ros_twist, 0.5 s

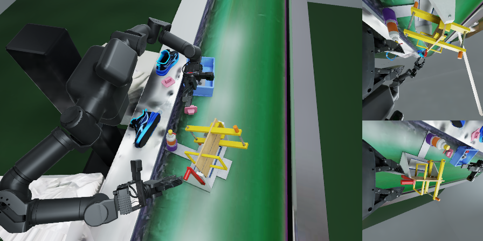R 361 -257 274, 62 60 -51, 70 -13 70, 42. L 306 140 273, 6 -100 -2, -28 -4 96, 41. Camera 441 -513 1197, -13 50 -86, 97 24 -1

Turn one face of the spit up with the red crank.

right_twist: {linear: {x: 0.001, y: -0.001, z: 0.000}, angular: {x: 0.00, y: 0.00, z: 0.00}}
right_gripper: {position: 0.042}
left_twist: {linear: {x: 0.138, y: 0.033, z: 0.073}, angular: {x: -0.10, y: 0.52, z: 0.17}}
left_gripper: {position: 0.040}
